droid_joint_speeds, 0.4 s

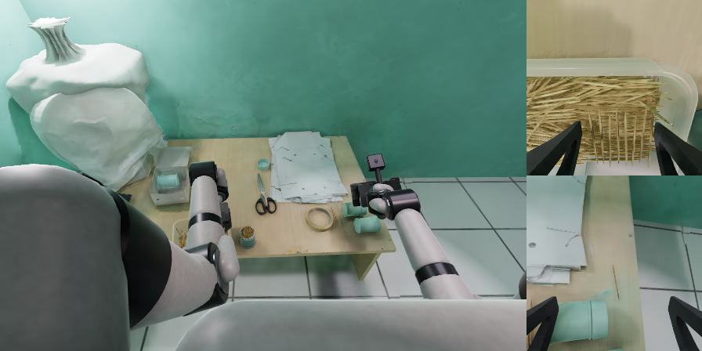R joints 6 14 -1 -98 0 40 0, 594 -271 121, 75 -12 -65, 2 -98 20, 89. L joints -8 -11 15 -75 -13 83 -2, 489 208 48, 0 0 -100, 19 -98 0, 60. Torso joints 303. Base. Camera 64 62 733, 69 0 -72, 0 -100 0

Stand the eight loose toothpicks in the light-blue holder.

[0.00, 0.00, 0.00, 0.00, 0.00, 0.00, 0.00, 0.01, 0.00, 0.00, 0.00, 0.00, 0.00, -0.01, 0.00, 0.38, 0.000, 0.000, 0.000, 0.000]
